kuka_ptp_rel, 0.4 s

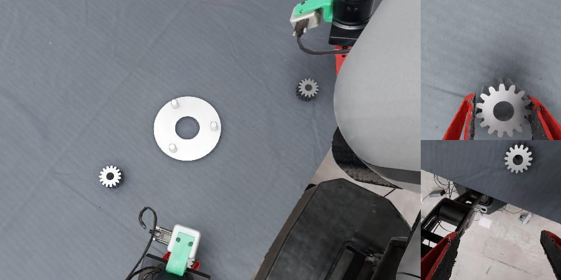R joints 30 118 -27 6 -79 74, 165 -222 164, -32 21 -92, 24 -93 -29, 68. L joints -2 115 -32 43 64 -11, 219 211 44, 7 -37 -93, -97 -25 2, 42. Camera 200 150 708, 14 -22 -96, -84 -54 0

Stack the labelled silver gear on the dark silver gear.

R: PTP_REL {A1 -3.22, A2 -3.07, A3 -3.31, A4 -0.43, A5 8.92, A6 -7.64}
R: GRIP(67.8)
L: PTP_REL {A1 -1.24, A2 -1.89, A3 -2.24, A4 -5.19, A5 -9.84, A6 6.32}
L: GRIP(0.0)
